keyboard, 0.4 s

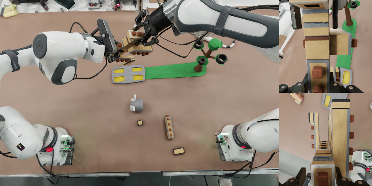R -24 576 464, -71 70 -2, 33 30 -90, 53. L -99 635 454, 53 72 46, 32 33 -89, 31. Camera 1032, -1 94 35, 100 1 0

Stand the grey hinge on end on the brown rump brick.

R> r1 z7 L> x31
